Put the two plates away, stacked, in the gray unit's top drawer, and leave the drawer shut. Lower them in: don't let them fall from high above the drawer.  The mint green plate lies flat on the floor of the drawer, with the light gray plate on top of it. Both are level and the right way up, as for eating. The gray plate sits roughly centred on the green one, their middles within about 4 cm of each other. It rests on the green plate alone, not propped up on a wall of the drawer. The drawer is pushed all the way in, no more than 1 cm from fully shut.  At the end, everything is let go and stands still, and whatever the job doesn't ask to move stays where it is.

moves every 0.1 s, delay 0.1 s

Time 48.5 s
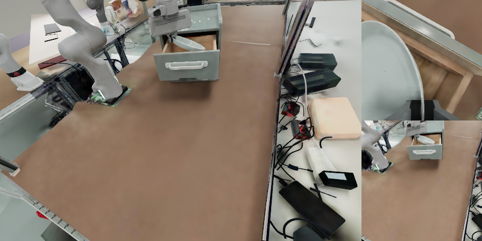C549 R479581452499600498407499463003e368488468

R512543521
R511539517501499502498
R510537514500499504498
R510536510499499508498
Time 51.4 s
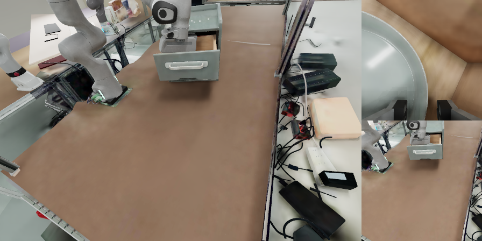C549 R480605457477597489411474463031e389493456

R502501500
hold
hold
hold
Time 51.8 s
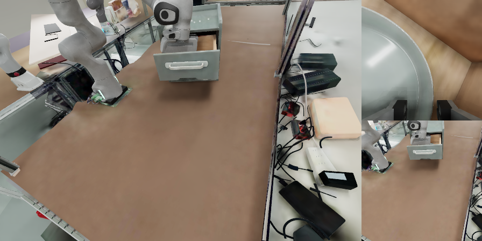C549 R480606457476597490411474463031e390493456

hold
R499484497502500496500
R499470494504500492500
R499450488506500488500
R497433484507500484500
R497422475506500483500
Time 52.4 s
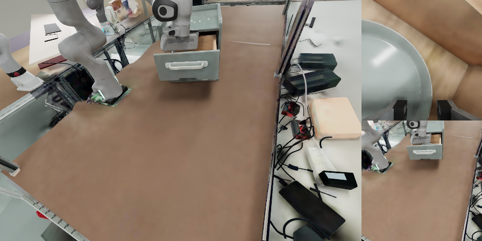C549 R483594454485599495409484461031e383491459

R495418468505501483500
R495427454506505488500
R497438443509509491500
R501459431513515495500
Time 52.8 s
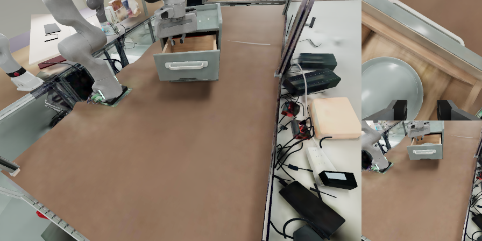C549 R484574443496600498407495464031e374489462

R505476423517519497500
R508498423519522499500
R512513426521524499500
R516534444520522500500
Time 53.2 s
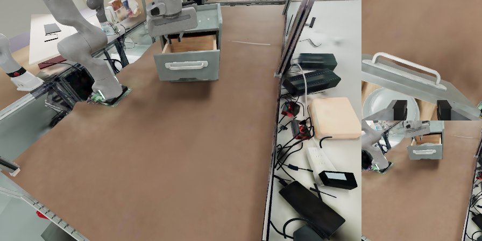C549 R483569418498599512401500485031e376490456

R518547459519520500500
R517554480515517500500
R517555493512515499500
R515549503508513498500
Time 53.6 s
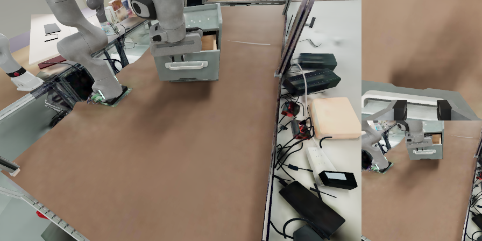C549 R486585408498596527400498501031e386493445

R512543507507512497500
R510531515505510497500
R507523522504508497500
R506512526502506497500
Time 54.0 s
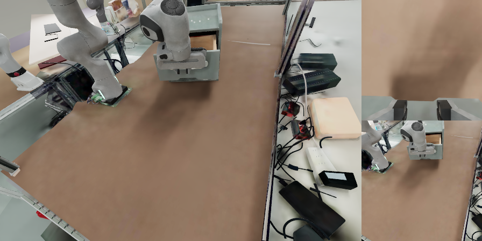C549 R489598410500594533400497508031e392497440

R504504528501505497500
R503499528500505497500
R502497528500505496500
R501496533500505496500
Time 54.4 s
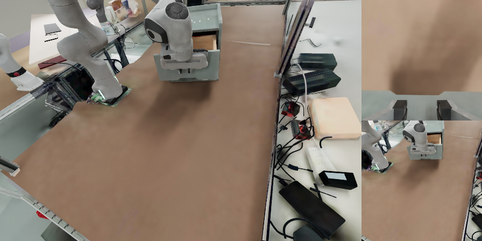C549 R491600417500594534400497509031e393497441

R501495541500505496500
R502494556500504497500
R503494567500504497500
R504494575500504496500
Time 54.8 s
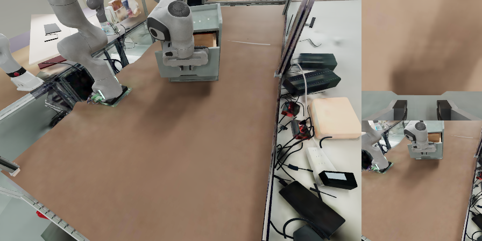C549 R493600427499594534401496509031e393496444

R504494577500504496500
R503493574499504496500
R503493570499504496500
R502493563500504496500
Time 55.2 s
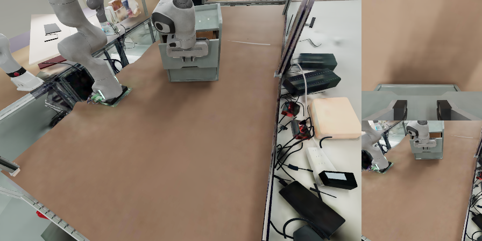C549 R496600449499594533400496509031e393495449

R501493558500504496500
R501493550500504496500
R500493545500505496500
R499492539501504496500
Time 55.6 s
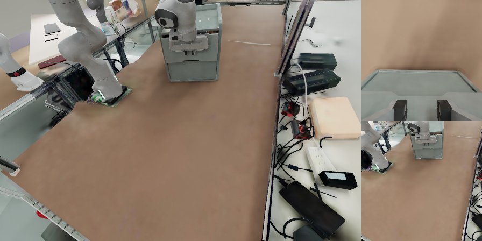C549 R498600466500594533400497509031e393495453

R499492535501504497500
R498493529501504497500
R498493524501504497500
R498494519501504497500
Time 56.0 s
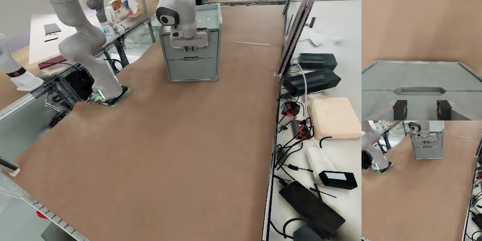C549 R498600473500594533401497510031e394495454

R498494516501504497500
R498494515501503497500
R498494515501503497500
R498494515501503497500
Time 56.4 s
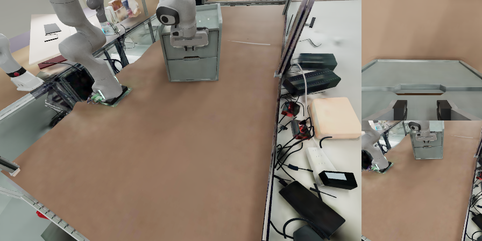C549 R498600473500594533401497511031e393495455

R498494515501503497500
R498494515501503497500
R498494515501503497500
R498494515501503497500
R498494515501503497500
R498494515501503497500
R498494515501503497500
R498494515501503497500
R498494515501503497500
R498494515501503497500
R497493502501502497500
R495491490501502497500
R493478474501502497500
R491465457501502497500
R490447456501502497500
R490435463501502497500
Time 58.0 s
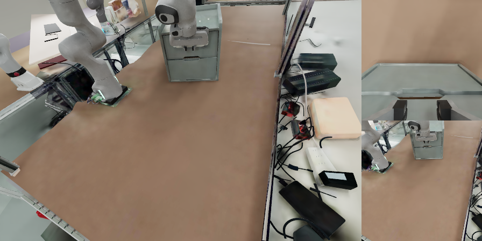C549 R498593463501595532401497511031e390493455

R491436477502502496500
R492443488502502496500
R492459494502501497500
R493472495502501497500
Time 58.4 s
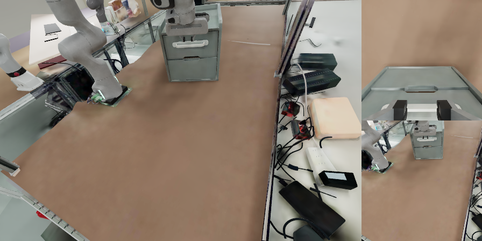C549 R497578459502595532401498512031e384491457

R494484496503501498500
R495490497503502498500
R495493498503502498500
R496493499503501498500
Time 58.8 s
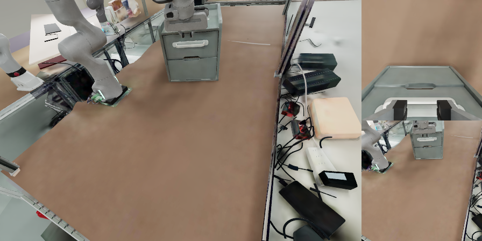C549 R496576458502595532401498511031e382491458

R496493499503501498500
R496493499503501498500
R496493499503501497500
R496493499503501497500
R496493498502501498500
R496494498
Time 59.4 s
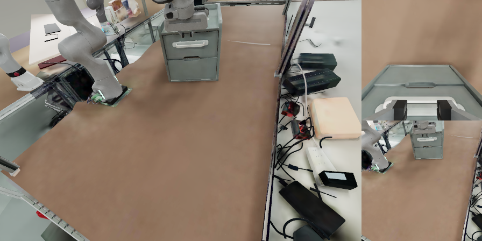C549 R497576458502594533401498512031e382491458

R496494499
R496494499
R496494499
R496494499
R496494499
R495496499
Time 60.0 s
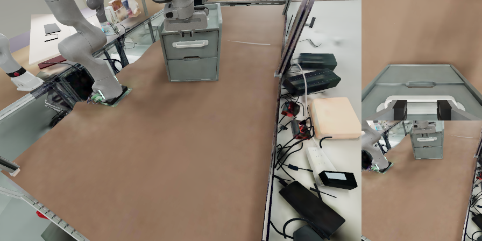C549 R497574458503594534401499512031e382490458

R496499500
R496501500
R496503501
R496503501
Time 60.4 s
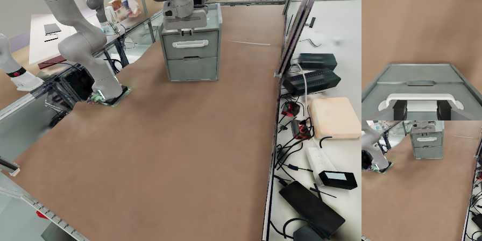C549 R496573458503594534401499512031e381490458

R496503500
R496503500
R497503500
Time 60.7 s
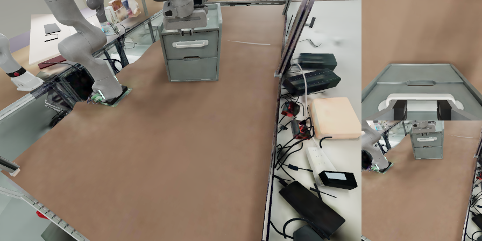C549 R496573458503594534401499512031e381490458

done
